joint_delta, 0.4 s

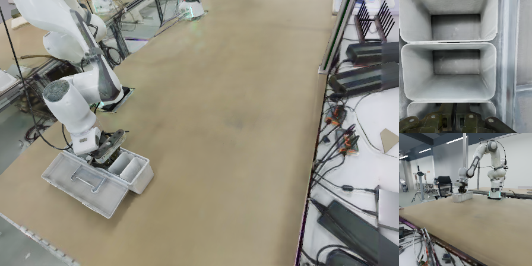R joints -19 12 -26 -142 10 153 -49, 328 -344 57, -1 0 -100, -7 -100 0, 2. Camera 892 -576 728, -36 54 -76, 90 42 -13

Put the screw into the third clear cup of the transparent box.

R500492499497503496494515
